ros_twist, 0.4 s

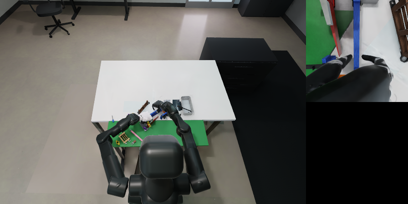R 605 -18 69, -9 14 -99, 84 54 0, 20, tips 2 92 166, 2 132 184, -10 96 122, -27 101 119, -48 106 117. L 486 47 85, 0 -5 -100, 48 -88 4, 14, tips -4 107 162, -3 143 171, 7 110 114, 24 113 115, 42 111 114. Camera -88 40 1249, 56 -3 -83, -4 -100 1

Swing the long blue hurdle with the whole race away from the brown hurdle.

right_twist: {linear: {x: -0.001, y: 0.001, z: -0.022}, angular: {x: 0.00, y: 0.00, z: 0.00}}
right_gripper: {position: 0.020}
right_thumb: {thumb_x: 0.000, thumb_y: 0.000, thumb_z: 0.000}
right_index: {index_x: 0.000, index_y: 0.000, index_z: 0.000}
right_middle: {middle_x: 0.000, middle_y: 0.000, middle_z: 0.000}
right_ring: {ring_x: 0.000, ring_y: 0.000, ring_z: 0.000}
right_little: {little_x: 0.000, little_y: 0.000, little_z: 0.000}
left_twist: {linear: {x: 0.000, y: 0.000, z: 0.000}, angular: {x: 0.00, y: 0.00, z: 0.00}}
left_gripper: {position: 0.000}
left_thumb: {thumb_x: 0.000, thumb_y: 0.000, thumb_z: 0.000}
left_index: {index_x: 0.000, index_y: 0.000, index_z: 0.000}
left_middle: {middle_x: 0.000, middle_y: 0.000, middle_z: 0.000}
left_ring: {ring_x: 0.000, ring_y: 0.000, ring_z: 0.000}
left_little: {little_x: 0.000, little_y: 0.000, little_z: 0.000}
